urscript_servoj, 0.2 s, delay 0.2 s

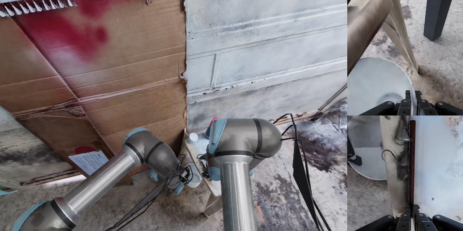R joints 94 -12 100 -162 -93 156, 443 -153 467, -27 -7 -96, 47 -88 -7, 7. L joints 57 11 78 -181 -124 -85, 433 2 365, -29 -48 -83, -79 61 -8, 10. Camera 121 -12 1663, 56 11 -82, 11 -99 -6
servoj([1.6394, -0.2010, 1.7381, -2.8276, -1.6194, 2.7215]) # right
rq_move(235) # right
servoj([0.9963, 0.1966, 1.3580, -3.1543, -2.1726, -1.4789]) # left
rq_move(226) # left

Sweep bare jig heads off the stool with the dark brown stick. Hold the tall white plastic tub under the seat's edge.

servoj([1.6867, -0.2109, 1.7385, -2.7925, -1.5937, 2.7632]) # right
rq_move(255) # right
servoj([0.9977, 0.1948, 1.3550, -3.1507, -2.1732, -1.4774]) # left
rq_move(255) # left
